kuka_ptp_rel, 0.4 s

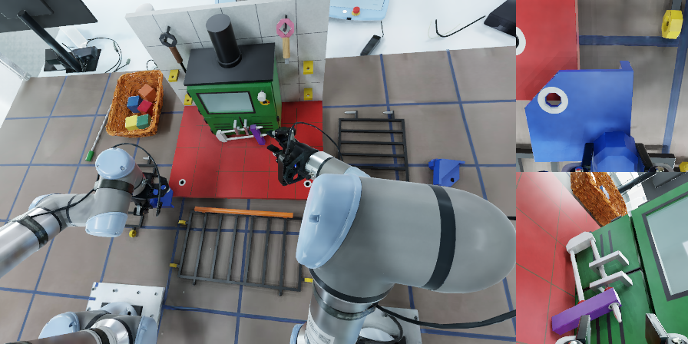R joints 83 -60 132 -220 -37 -92, 559 -88 170, 60 73 -33, 52 -4 85, 46. L joints -89 -90 -133 -47 104 91, 384 317 84, -1 26 -97, -100 -2 0, 35. Camera 160 -198 895, 37 18 -91, 7 -98 -16

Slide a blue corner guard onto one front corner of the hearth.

L: PTP_REL {A1 0.18, A2 -0.03, A3 -0.11, A4 0.17, A5 0.01, A6 0.25}
L: GRIP(0.0)
